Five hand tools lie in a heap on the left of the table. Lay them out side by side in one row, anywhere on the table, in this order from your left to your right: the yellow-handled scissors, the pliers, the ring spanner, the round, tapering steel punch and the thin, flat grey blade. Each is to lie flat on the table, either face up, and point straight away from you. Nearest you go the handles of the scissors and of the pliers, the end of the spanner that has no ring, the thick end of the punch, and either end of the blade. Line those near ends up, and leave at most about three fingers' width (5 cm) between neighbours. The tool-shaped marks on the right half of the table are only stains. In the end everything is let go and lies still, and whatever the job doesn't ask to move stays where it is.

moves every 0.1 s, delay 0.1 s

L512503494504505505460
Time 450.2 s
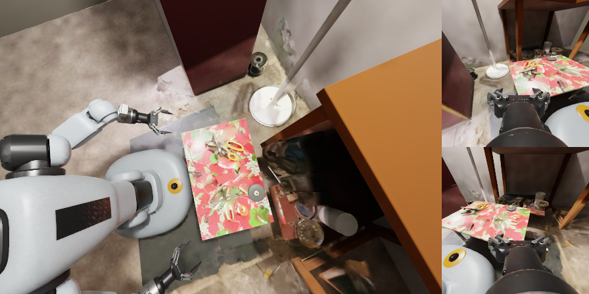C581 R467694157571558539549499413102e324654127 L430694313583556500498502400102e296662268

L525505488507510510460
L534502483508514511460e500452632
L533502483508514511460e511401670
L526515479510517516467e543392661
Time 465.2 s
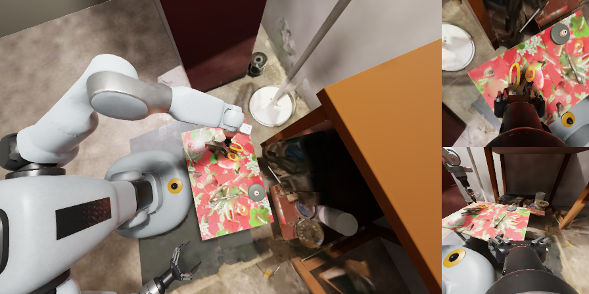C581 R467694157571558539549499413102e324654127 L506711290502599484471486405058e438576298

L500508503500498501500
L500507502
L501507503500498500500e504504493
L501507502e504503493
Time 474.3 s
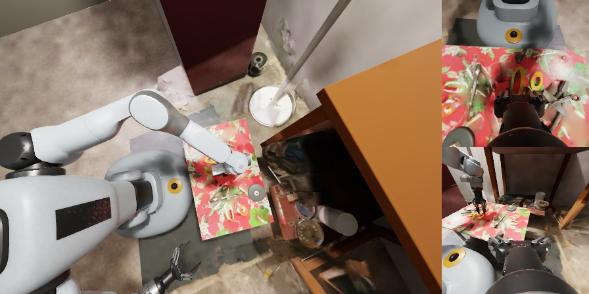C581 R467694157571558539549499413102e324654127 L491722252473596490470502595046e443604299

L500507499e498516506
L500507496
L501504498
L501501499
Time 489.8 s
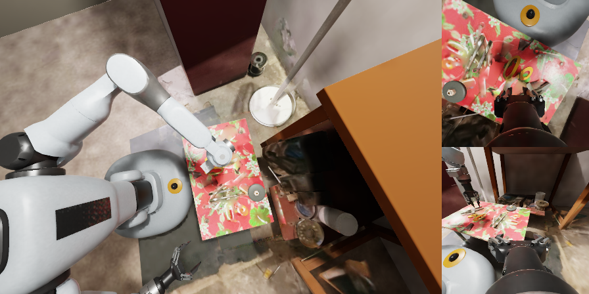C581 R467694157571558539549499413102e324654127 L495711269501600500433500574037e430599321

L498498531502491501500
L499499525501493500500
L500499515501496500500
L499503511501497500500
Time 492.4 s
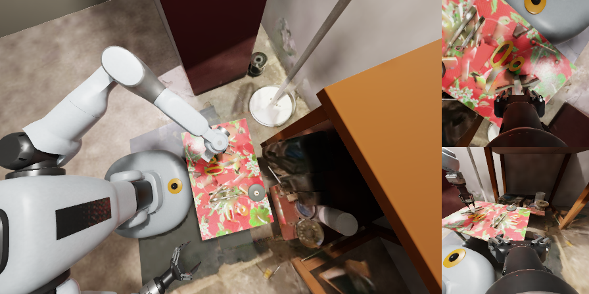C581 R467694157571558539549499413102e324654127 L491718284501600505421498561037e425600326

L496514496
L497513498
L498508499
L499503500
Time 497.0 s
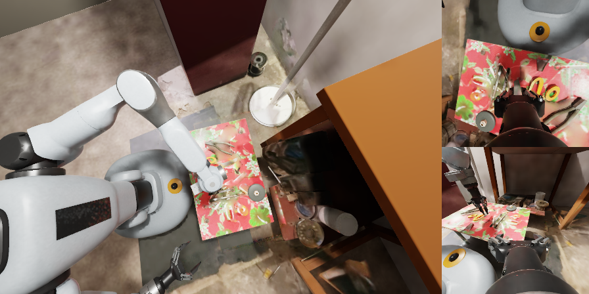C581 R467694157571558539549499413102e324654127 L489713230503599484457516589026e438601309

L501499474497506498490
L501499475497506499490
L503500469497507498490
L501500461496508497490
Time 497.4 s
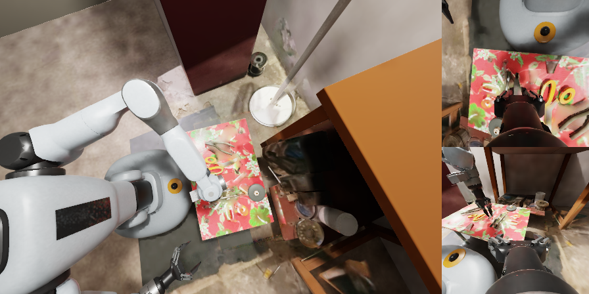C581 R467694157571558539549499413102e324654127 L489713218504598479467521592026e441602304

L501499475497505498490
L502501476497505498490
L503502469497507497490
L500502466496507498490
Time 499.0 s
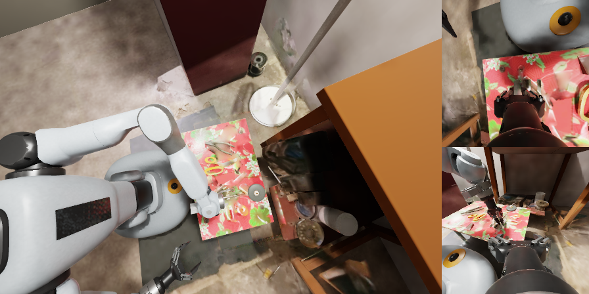C581 R467694157571558539549499413102e324654127 L489723198505596472482529594026e446611291

L501504499
L501502499
hold
L501501499500500499514
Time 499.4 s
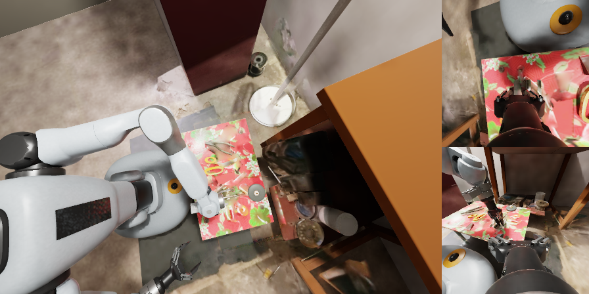C581 R467694157571558539549499413102e324654127 L489724198505596472482529594026e446612291

L501500500500500500510
L500500500500500500508
hold
hold
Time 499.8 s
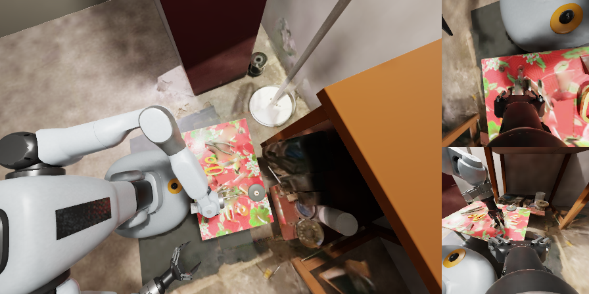C581 R467694157571558539549499413102e324654127 L490724198506596472482529594035e446611292

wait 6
L499482508
L499465516500501500500
L505470526501504498539
L506485531502506498539
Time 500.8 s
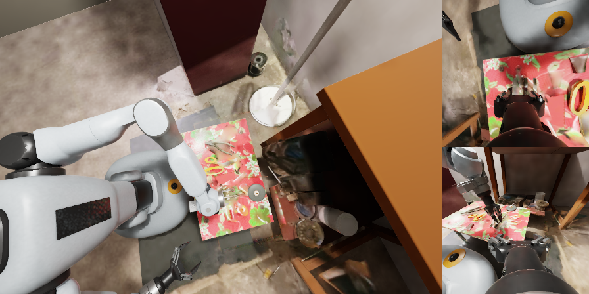C581 R467694157571558539549499413102e324654127 L490715204506596472485528595045e444606296

L504495535503505499528
L506497536504505498510
L506498536504505498500
L505499536503505498500
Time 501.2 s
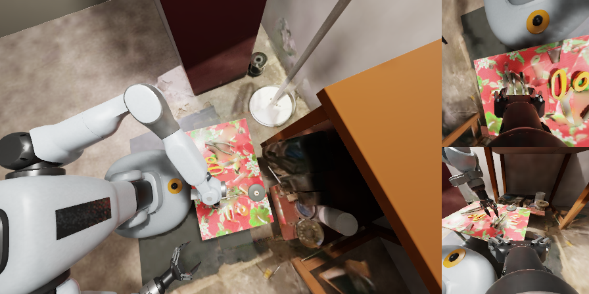C581 R467694157571558539549499413102e324654127 L492714219506597477493524597073e441602303

L504499523502503499500
L503499523502503499500
L505499530503505499500
L507499539503505499500
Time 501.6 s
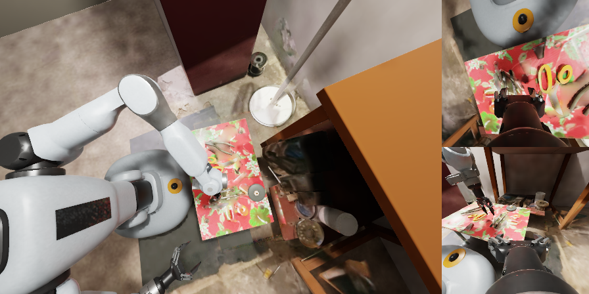C581 R467694157571558539549499413102e324654127 L493713228507598479499521598074e439600308

L505499523502503499500
L506499524502503499500
L506499530503505499500
L508499539504504498500
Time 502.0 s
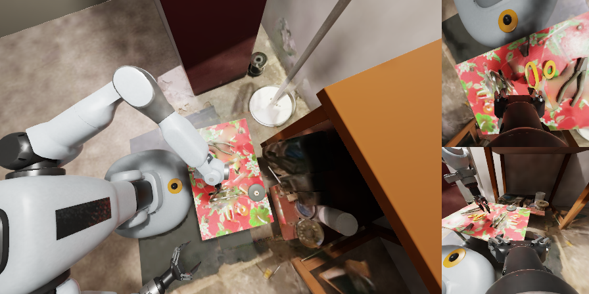C581 R467694157571558539549499413102e324654127 L495713241507598483508517598074e436598313

L506499524502502499500
L504499523502503499500e496487502
L506499530503505499500e495484503
L507498540505505499500
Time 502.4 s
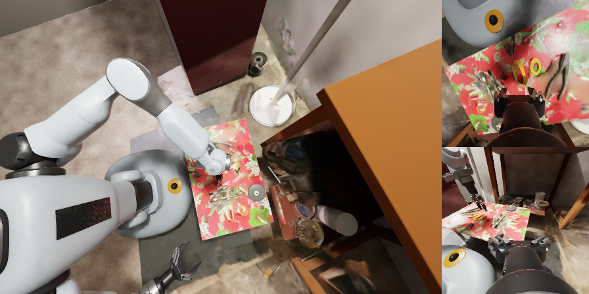C581 R467694157571558539549499413102e324654127 L497713252507599486514513598074e433595316

L506499526502503499500
L505499524502503499500
L506499531503504499500e498482498
L507499538503504499500e498477496
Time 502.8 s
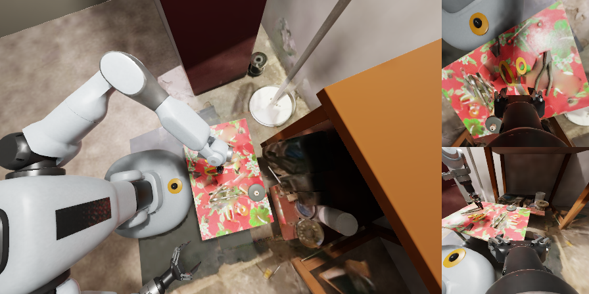C581 R467694157571558539549499413102e324654127 L499713261508599488520510597074e431593318

L507498530504503499500
L505499527503503500500
L505500528503504500500e501483492
L506499532504503500500e501483491
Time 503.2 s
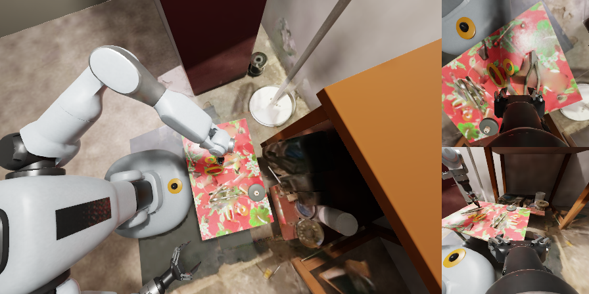C581 R467694157571558539549499413102e324654127 L501713272508599491526506596074e430587317

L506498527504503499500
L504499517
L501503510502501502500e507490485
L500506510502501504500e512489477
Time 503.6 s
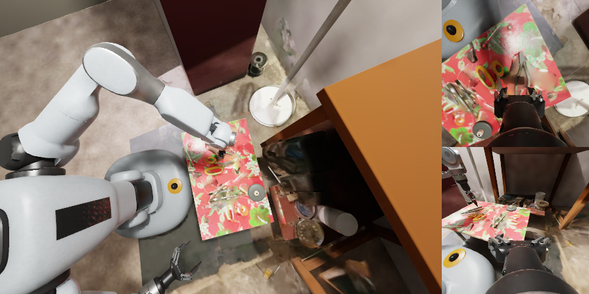C581 R467694157571558539549499413102e324654127 L501714281506600495530503595074e431582314

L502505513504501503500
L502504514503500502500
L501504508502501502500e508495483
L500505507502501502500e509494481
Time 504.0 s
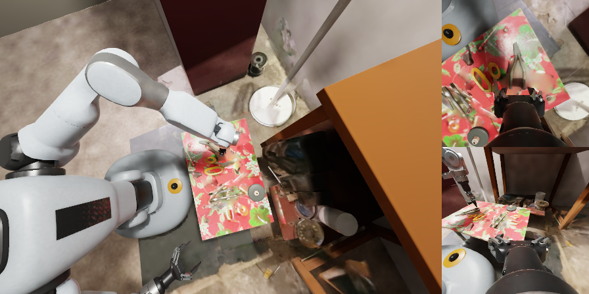C581 R467694157571558539549499413102e324654127 L501716284502600498531502595074e435580307

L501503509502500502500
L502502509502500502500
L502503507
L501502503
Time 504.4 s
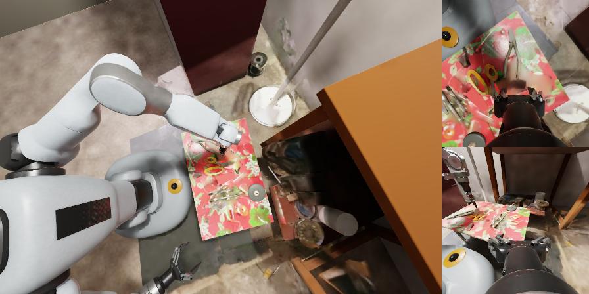C581 R467694157571558539549499413102e324654127 L502717286500600500532500595074e437580303

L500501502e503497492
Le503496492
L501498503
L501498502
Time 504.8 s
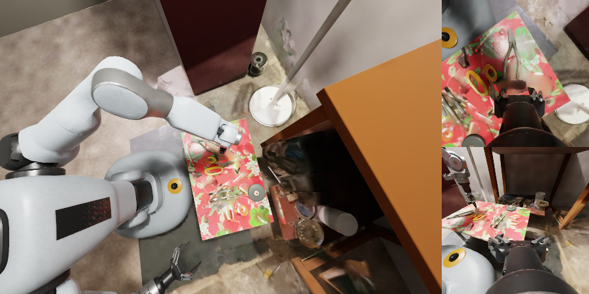C581 R467694157571558539549499413102e324654127 L501718287500600500532500595074e438579301

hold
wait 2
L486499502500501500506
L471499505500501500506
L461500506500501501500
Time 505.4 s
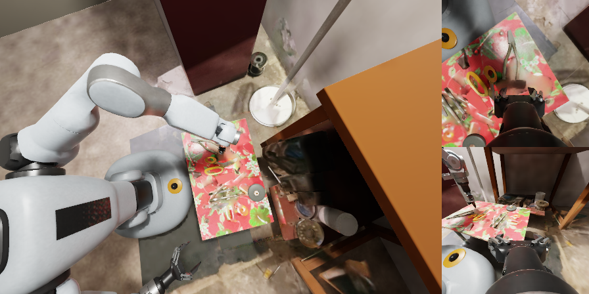C581 R467694157571558539549499413102e324654127 L497717288501600500533500594078e436576302

L472501502e494485499
L473500501500502501500e494485497
L468499505
L460500506500502501500
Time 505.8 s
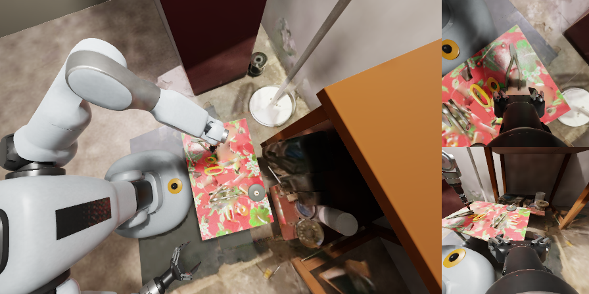C581 R467694157571558539549499413102e324654127 L487717289501600500535500594079e433571304

L473500504
L480510502
L483519502e504506499
L484522501e507510498
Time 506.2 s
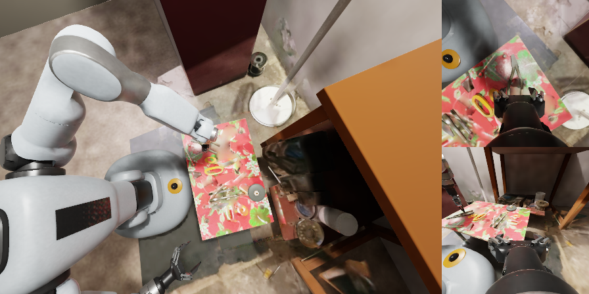C581 R467694157571558539549499413102e324654127 L477720291501600500536500593079e430569307

L491520501
L498512499
L500504500
L502500500501501500460
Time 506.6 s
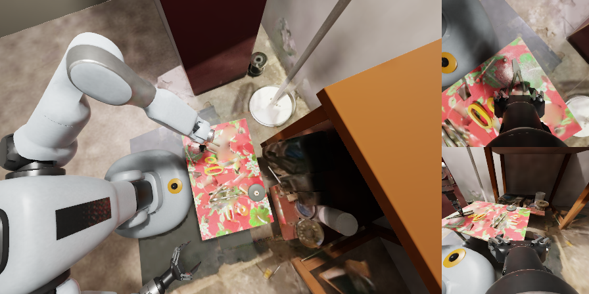C581 R467694157571558539549499413102e324654127 L474726291499600500536501593079e431572307

L502500500501501500460
L501500500500500500460
L500500500500500500460
L501500500500500500460
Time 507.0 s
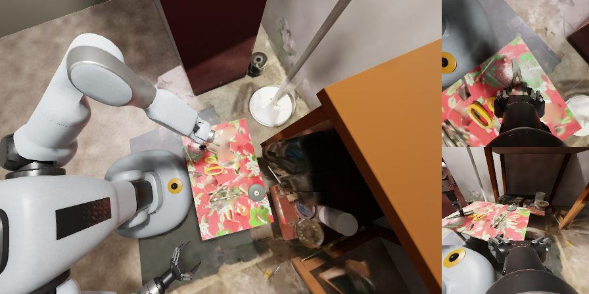C581 R467694157571558539549499413102e324654127 L474725291499600500536500593062e431572306

L501500500500500500460
L501493500
L500487500
L501473500
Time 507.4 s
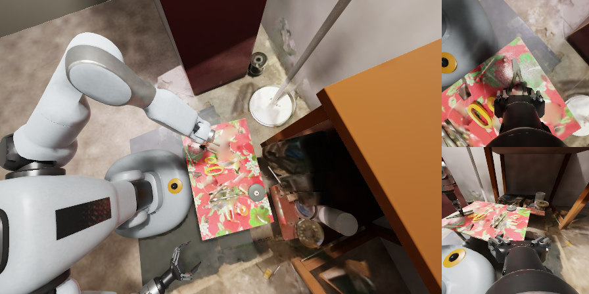C581 R467694157571558539549499413102e324654127 L475724291499600500536500593062e431571306

L500464500
L502476500
L501492500
L498500499
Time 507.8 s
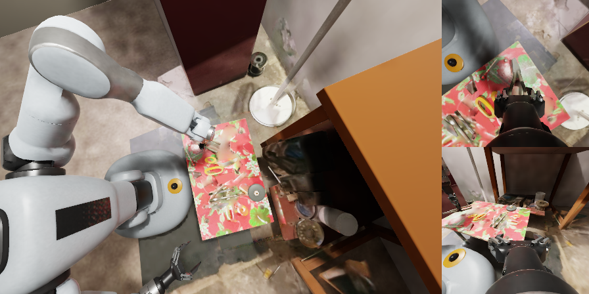C581 R467694157571558539549499413102e324654127 L475714291500600500537500593062e427564306

hold
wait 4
L501500495500492499490
L503500491499484498490
L504500488499483497490
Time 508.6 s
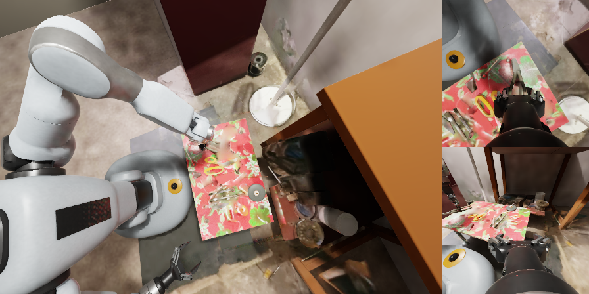C581 R467694157571558539549499413102e324654127 L475714290500600500527500596062e427564306

L505499488499483497490
L504499488498483498490
L505499488498482498490
L506499488498482497490e497505509
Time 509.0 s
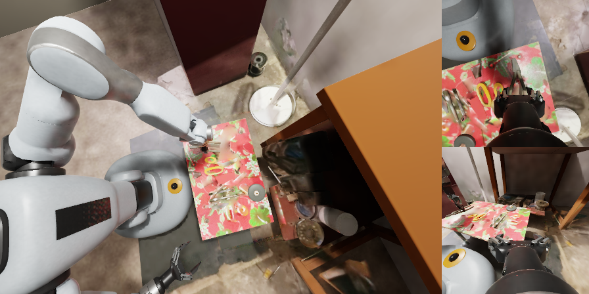C581 R467694157571558539549499413102e324654127 L476714286504600498496502600062e427564307

L505499488498483497490e496506512
L503500486497482498490
L503500486497482498490
L504500487497482498490
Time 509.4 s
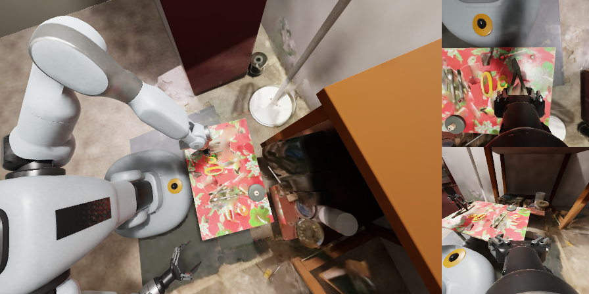C581 R467694157571558539549499413102e324654127 L478714281509600496469506595062e426565309

L504500488497482499490e498508510
L504500488497483499490e498509511
L504500487497482499490
L504500487497482499490
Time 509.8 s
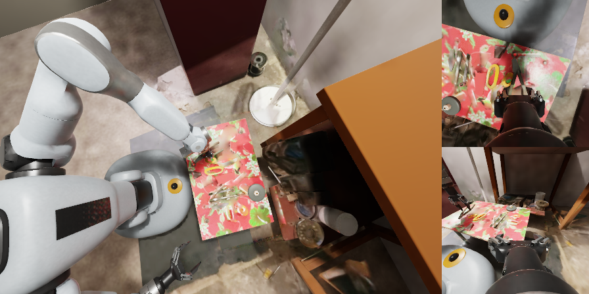C581 R467694157571558539549499413102e324654127 L479714278511599495447510584062e426568312

L504500487497482499490
L504499487497482500490
L504499487497483500490
L505499487497482499490e500511508
